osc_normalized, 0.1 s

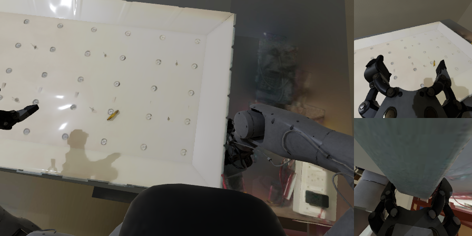R 287 -161 29, -41 5 -91, 36 -91 -21, 99. L 352 454 334, 89 -35 -27, -36 -93 2, 121. Camera 191 23 879, 27 4 -96, 15 -99 0

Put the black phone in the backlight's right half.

[0.000, 0.000, 0.000, 0.000, 0.000, 0.000, -0.48, 0.000, 0.000, 0.000, 0.000, 0.000, 0.000, -1.00]
